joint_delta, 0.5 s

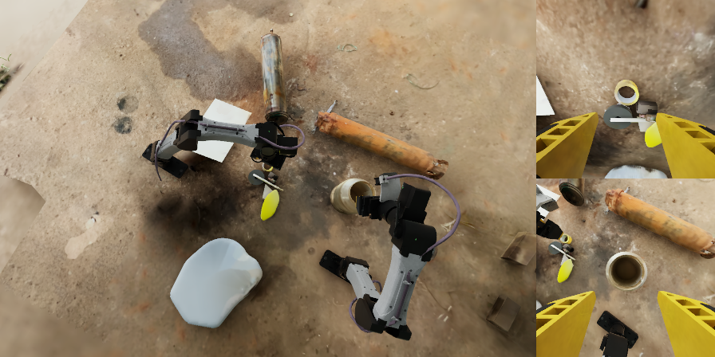R joints 18 66 89 -83 -9 -15, 216 -338 300, 41 30 -86, 58 -82 -1, 76. L joints -62 130 118 -78 0 -67, 209 44 87, 1 1 -100, 9 -100 -1, 71. Camera -76 -133 1139, 20 13 -97, 52 -86 0

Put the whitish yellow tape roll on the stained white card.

R500500500500500500499 L497498402589501490499
